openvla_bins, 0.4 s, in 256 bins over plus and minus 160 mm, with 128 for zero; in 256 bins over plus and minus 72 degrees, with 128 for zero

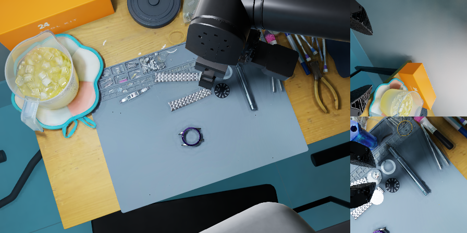R 72 -91 963, 0 17 99, -34 93 -16, 28. L -452 22 802, 16 -68 71, 97 22 -1, 92. Camera 962, 0 -16 -99

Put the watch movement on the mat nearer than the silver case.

128 129 133 128 128 128 77 128 128 128 128 128 128 255
